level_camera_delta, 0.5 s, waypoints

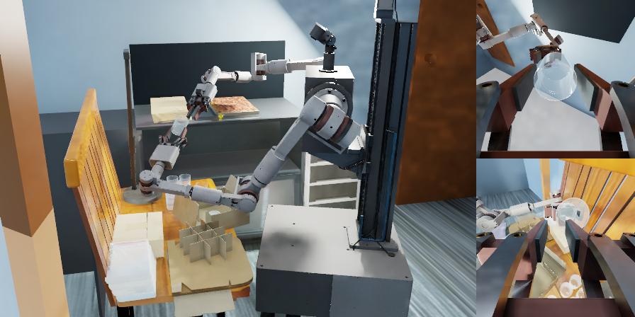R -184 487 1836, -27 42 -87, -96 -1 30, 23. L -233 525 1759, 25 -43 87, -96 0 28, 47. Camera 897, 0 34 94, 100 0 0

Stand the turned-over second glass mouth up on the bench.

R493507473500501501501 L502502501499500500454
